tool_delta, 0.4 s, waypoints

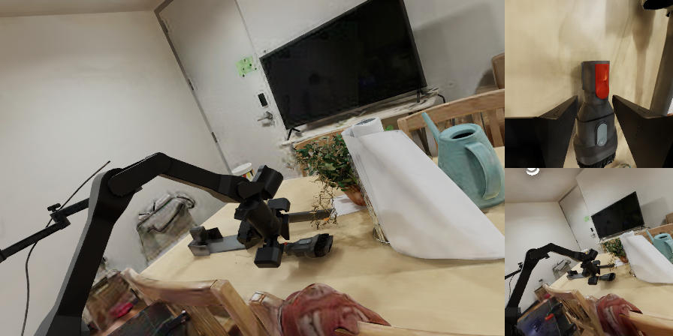R -75 395 747, 14 89 43, 42 -44 79, 42. Camera 437, -9 22 97, 92 39 0

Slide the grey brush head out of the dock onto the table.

R501502477500506499540
